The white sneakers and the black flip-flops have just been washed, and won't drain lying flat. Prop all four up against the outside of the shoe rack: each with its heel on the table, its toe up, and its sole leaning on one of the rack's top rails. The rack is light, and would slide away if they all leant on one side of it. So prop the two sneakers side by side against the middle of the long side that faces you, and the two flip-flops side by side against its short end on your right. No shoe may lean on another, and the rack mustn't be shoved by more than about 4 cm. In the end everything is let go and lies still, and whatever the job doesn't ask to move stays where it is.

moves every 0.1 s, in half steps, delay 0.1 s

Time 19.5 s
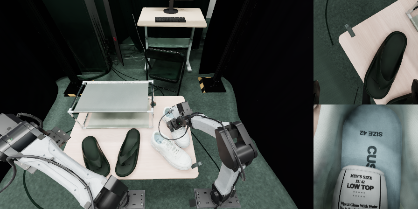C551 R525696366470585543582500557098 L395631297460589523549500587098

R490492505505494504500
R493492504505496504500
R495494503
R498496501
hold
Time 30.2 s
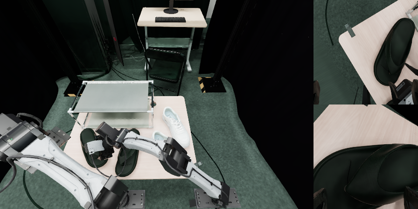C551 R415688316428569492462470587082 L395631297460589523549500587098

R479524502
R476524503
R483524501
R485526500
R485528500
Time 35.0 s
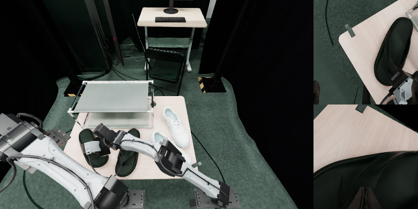C551 R409691316424565490463470588002 L395631297460589523549500587098

R508520502504504493500
R506520502504504493500
R514498494504504493500
R523476486504504493500
R534448483504504493500
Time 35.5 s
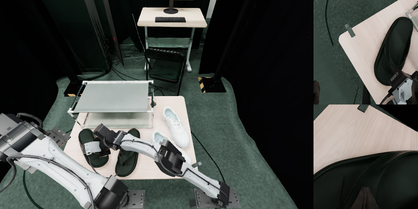C551 R409691315425565490463470588000 L395631297460589523549500587098

R539420487504504495500
R553388503513498500500
R561352518521492506500
R536344521524492518514
R507352527522496525508
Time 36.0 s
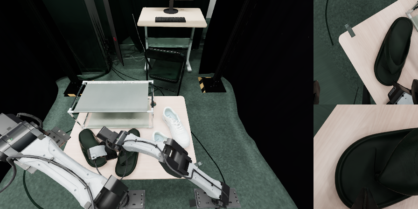C551 R422691310437577487456479587002 L395631297460589523549500587098

R516376530529488521505
R540398526536478513500
R534404525534480512500
R538392532539476516507
R542390535545470517507
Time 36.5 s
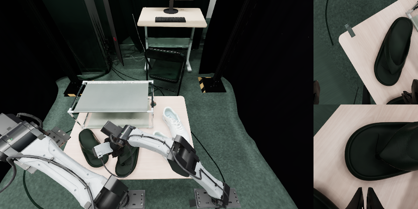C551 R431685312442580488447473580008 L395631297460589523549500587098

R555400533549464512511
R558406536551462511508
R554416537552460509511
R554426537552458509507
R528426531542470513500
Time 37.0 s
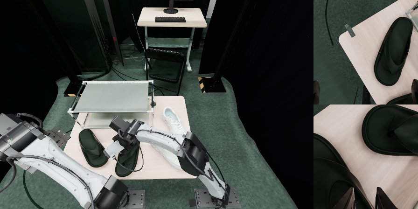C551 R446682315450586491429465561026 L395631297460589523549500587098

R524432530540470514508
R516434530539472516508
R519436528537472515500
R507438531533476516500
R497438532530478519500
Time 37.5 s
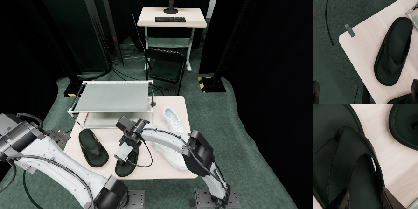C551 R455685317456590493417463541035 L395631297460589523549500587098

R490440528525482520500
R488444526523484519500
R484440526523486521500
R484442526521488521500
R483444528521488521500
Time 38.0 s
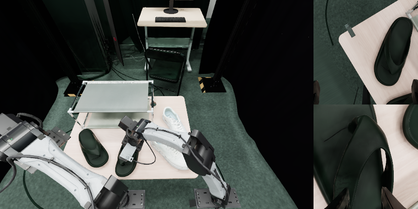C551 R458687318459591493412463529035 L395631297460589523549500587098

R479440529520490523500
R475438528518494522500
R474434526518496524500
R472434525516498524500
R472434525516500524500
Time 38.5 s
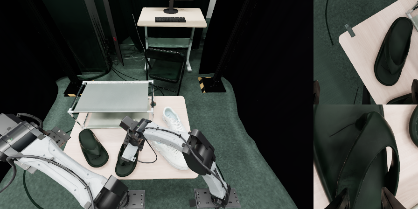C551 R460689318460591492410463524035 L395631297460589523549500587098

R472432525516500524500
R474436524515502521500
R478446517511500518500
R484468512507500511500
R489488507
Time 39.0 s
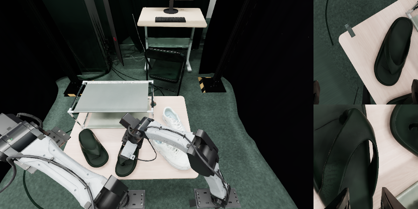C551 R457681320452588497414454521035 L395631297460589523549500587098

R494498505
hold
R500506500
R502506501
R502508501
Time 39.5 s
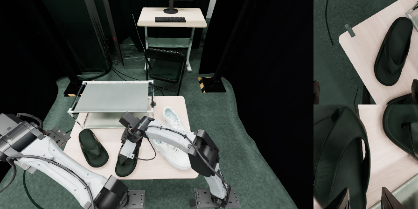C551 R456680321450587499415452521035 L395631297460589523549500587098

R502506499
R502508499
R502508499
R502508499
R501506498
R502506499
R502506499
R502506499
R501506498
R501506498
R501506498
R501504498
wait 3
R490514499489494503500
R478526496478486504500
R473534494471482506500
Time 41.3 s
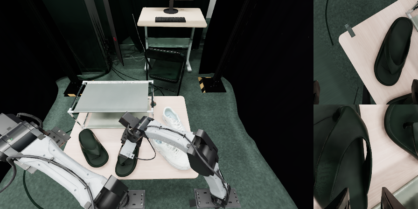C551 R455681322451587497415453521035 L395631297460589523549500587098

R474536488469480505500
R479526479473482507500
R480516477477484506500
R482514476481488507500
R482516482484490506500
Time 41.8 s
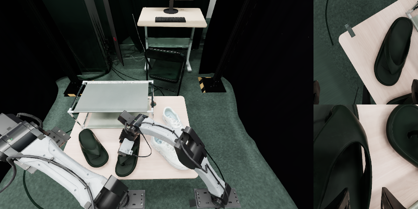C551 R450689322450585481414454520035 L395631297460589523549500587098

R482522482486492504500
R479524486489494503500
R486516485491496503500
R487512488493496504500
R486510490494498505500
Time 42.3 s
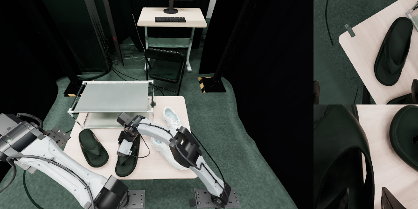C551 R448694322451584476413455520035 L395631297460589523549500587098

R483512489496498505500
R484508489496498505500
R483508489496498505500
R483512487497498503500
R481516486
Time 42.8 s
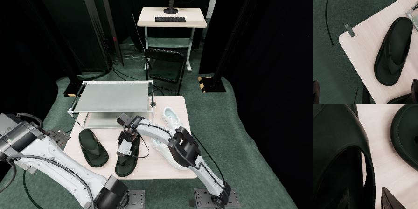C551 R447696322450583476413454520035 L395631297460589523549500587098

R479514486
R483508489
R484500489
R488496490
R488496490
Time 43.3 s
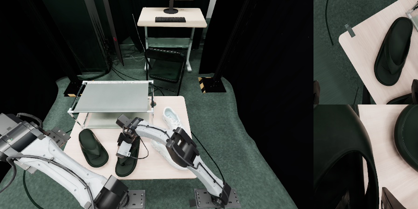C551 R446698321451583475413455520035 L395631297460589523549500587098

R488496490
R489496488
R490498491
R494500492
R497500495
hold
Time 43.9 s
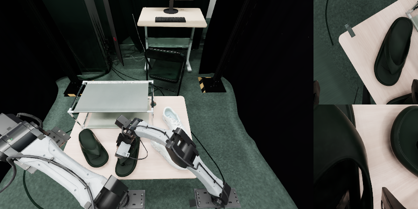C551 R444698320450583475414454520035 L395631297460589523549500587098

hold
hold
hold
R502502501498500499465
R502502501498500499465
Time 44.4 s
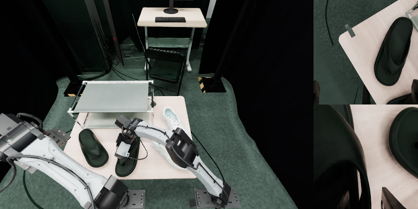C551 R444698320449582474414453520024 L395631297460589523549500587098

R502502501498500499487
R504504501500498500492
R504506501500498500492
R504506501501498498492
R501482498502500501492
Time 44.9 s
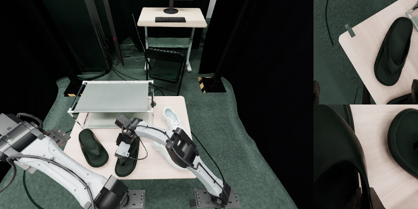C551 R444697320449582474414453521009 L395631297460589523549500587098

R500458494
R499436481499502502492
R496418470499506504493
R491402481492518506493
R485388494483530508494
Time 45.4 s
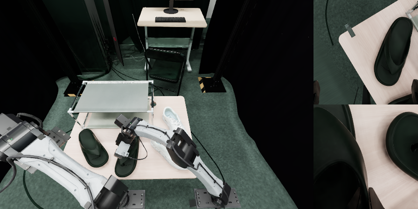C551 R444695318450582473414455523007 L395631297460589523549500587098

R488378513477542508494
R488364526472548509494
R498356527471548508494
R510350528467550507494
R527348527465550504494
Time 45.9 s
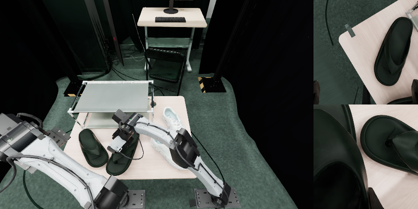C551 R441683321444579474422461548007 L395631297460589523549500587098

R543342523464548502494
R536362513474534505494
R554356516475534505494
R573356520472536504494
R584362525474536505494
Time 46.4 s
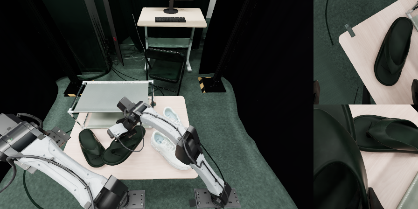C551 R447669328440576474436474572007 L395631297460589523549500587098

R587364532477534508494
R584376525481528509494
R558396507485518510494
R558408507486516511494
R562408514490516514494
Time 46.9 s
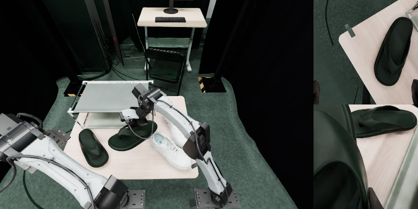C551 R462657337437574477452486586007 L395631297460589523549500587098

R573404522489518516494
R562408516494514515494
R561416518494514515494
R561424520494514515494
R565420526494514519494
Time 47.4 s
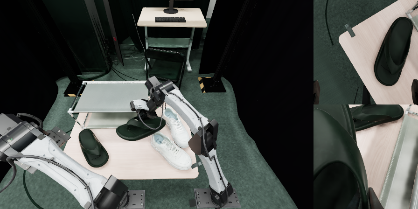C551 R473652346432570479462491592007 L395631297460589523549500587098

R553420518499510518494
R555420525503512520494
R552420528504510522494
R557422534503512524494
R546424522504508522494
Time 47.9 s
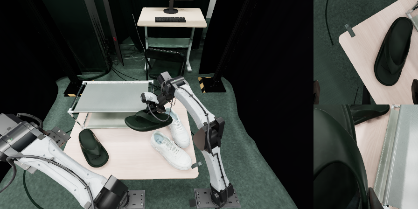C551 R484649355427566483472494596007 L395631297460589523549500587098

R547436533504510522494
R544442536504510522494
R545450547503512524494
R533458537503508520494
R534470548504510520494
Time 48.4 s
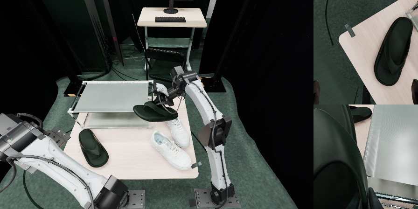C551 R495644365420559491483491598007 L395631297460589523549500587098

R532474553504512522494
R536474561503514524494
R527476550502510521494
R527482558502512521494
R525478562503514524494
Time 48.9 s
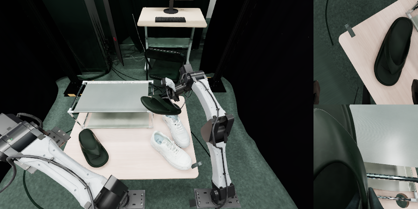C551 R503645377415552499493489599007 L395631297460589523549500587098

R529472571507516527494
R521468554506512523494
R522480561506512523494
R520486566504514522494
R519480564506512523494
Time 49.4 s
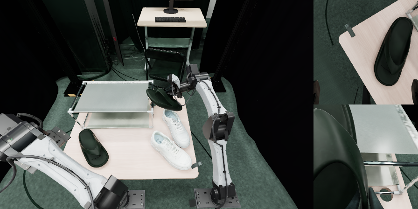C551 R509647390411544509504488599007 L395631297460589523549500587098

R521482571505514525494
R525486578505516525494
R516476557508512521494
R513478556508512521494
R510480557508512521494
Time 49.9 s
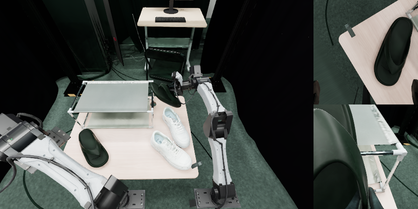C551 R513652403408535519516489598007 L395631297460589523549500587098

R508478565510512522494
R509482567510514524494
R510490565508514523494
R507484562510516522494
R499482558510516522494
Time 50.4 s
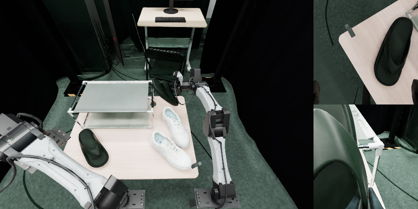C551 R515657414407526527525491596007 L395631297460589523549500587098

R493484552511514520494
R494480542510512515494
R492480533509512513494
R489476524509512511494
R486472521510510509494
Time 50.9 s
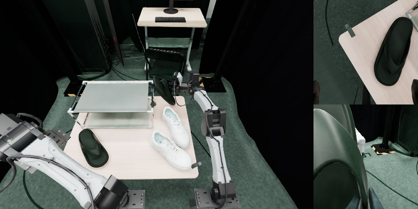C551 R514662421407519532532495595007 L395631297460589523549500587098

R482472518510508509494
R481470515510508507494
R481472515510508507494
R483476514508508507495
R485480514507508506494
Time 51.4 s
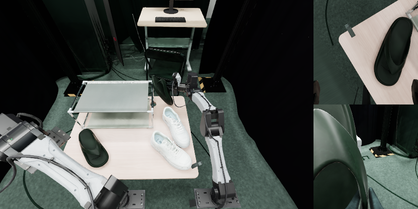C551 R512664423407515535534496594007 L395631297460589523549500587098

R490480512507508504494
R495476511508508502495
R497472510510506503495
R497468510510506503495
R496468507510506503495
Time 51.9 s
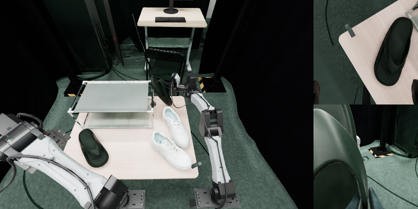C551 R511665423408515536536497593007 L395631297460589523549500587098

R496470507510506503495
R496472505508504502495
R497470503508502502495
R499472502506502502495
R500474500
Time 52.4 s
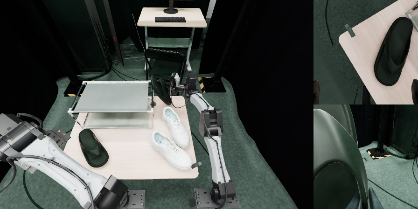C551 R510665424408514538538496593007 L395631297460589523549500587098

R500476500
R501478498
R501480498
R501480498
R501480498
R501480498
R501482498
R501488498
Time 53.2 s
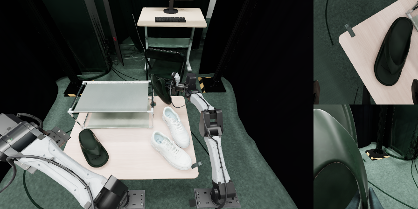C551 R510663425409513539538495592007 L395631297460589523549500587098

R500496500
hold
hold
R500504500
R500506500
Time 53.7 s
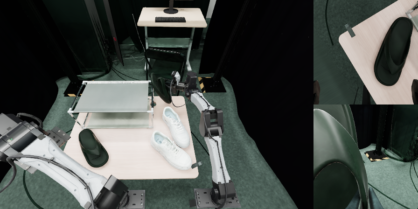C551 R510661425409512539538494592007 L395631297460589523549500587098

R500508500
R500506500
R500506500
R500506500
R500516500499498502495
R498524499499496504495
R498530499499494504495
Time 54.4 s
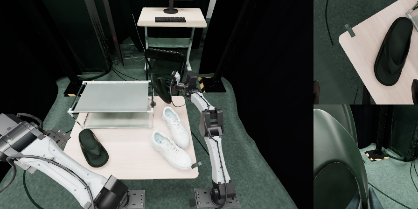C551 R510661425409512539538494592007 L395631297460589523549500587098

R498538499496494505495
R498542501495496503495
R499550502495496503495
R501560504495498503495
R501566504493498502495
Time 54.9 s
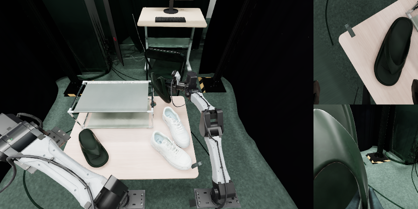C551 R510659424408510537536493593007 L395631297460589523549500587098

R501568504491498502495
R501568502489498501495
R501566502489498501495
R503562503492498500495
R503562503492500500495
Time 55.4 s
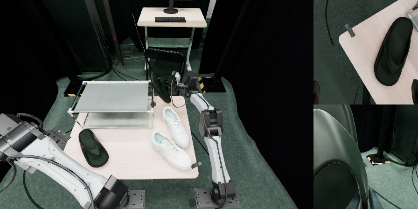C551 R509660424407509536536493593007 L395631297460589523549500587098

R503564503492500500534
R503558503490500499534
R503544503492500500523
R502528501494500500500
R502514501
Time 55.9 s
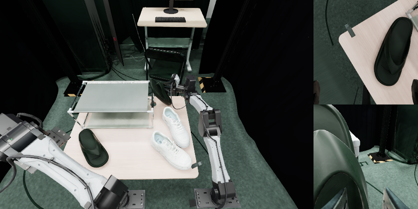C551 R509666424407509535535495593039 L395631297460589523549500587098

R500506500
hold
hold
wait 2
R522500496 L501516511500504492486
R542498492 L500530521501510484486
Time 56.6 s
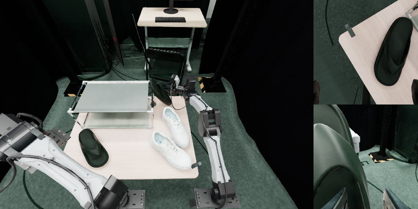C551 R509668424407509535535496594039 L395631297460589523549500587095

R556492485 L502552536502518471480
R567466484 L503570547503524463486
R564434479515500500500 L508578550504526459480
R557408475521498500500 L512578550504528457486
R558400465525496499500 L514574550506528458481
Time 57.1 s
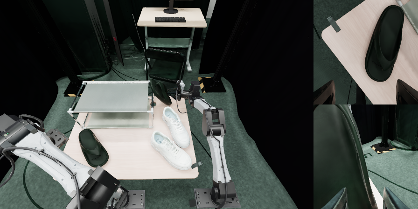C551 R520678422408514536537506593039 L394641304478594527557490582063

R565408457523496501500 L517572549506528458487
R553422463521496500500 L518554537506522466493
R559420470517502499500 L522548532505518470487
R560412474518508497500 L523544530506518473487
R570404469516512496500 L521550533505518470493
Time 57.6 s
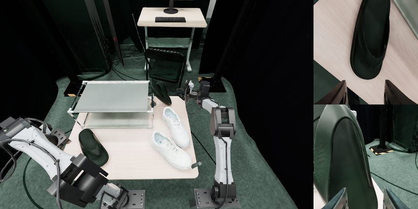C551 R533673416408512537538504592039 L394651311499595531563476574038

R554406479516508496500 L521544529504516474500
R556400487516514496496 L523546530504516474500
R555402489509520497495 L523546530505516476500
R562402489504526495500 L523552536506518473500
R548408491506522495500 L522546532503516476500
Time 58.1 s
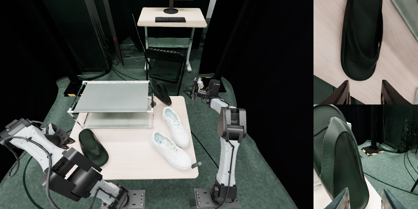C551 R544663413412512546546501589035 L395659315513594532564467569035

R555404498504526495500 L524548532505516476500
R557410498499530496500 L528550531504514478500
R559412499497534497500 L530554534505514476500
R551420496497530497500 L527548529504512478500
R545422497499526498500 L524540526503510482500
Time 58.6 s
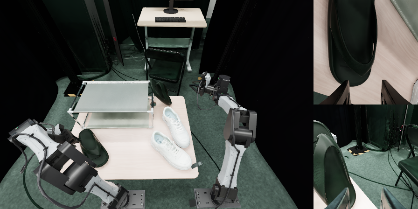C551 R555651413420514559559500580035 L397668320525591532565460564035

R538432497498524499500 L523532521503508484500
R534434498498522499500 L523530519502508486500
R531432495501520498500 L524530518502508486500
R527430493503518497500 L523528513502506486500
R523430492505514497500 L523524513502506486500
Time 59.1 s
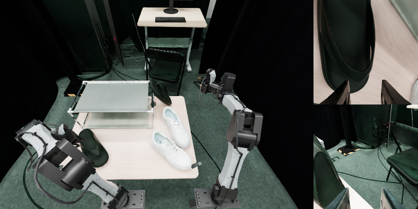C551 R561646414428517567568503573035 L398673323529590533566456562035

R521430494505514497500 L521522513501506488500
R521430494507512498500 L523522513500506487500
R521426494507512496500 L524522511500506487500
R521420492509512497500 L524522509500506485500
R517420492511510497500 L523518507500504485500
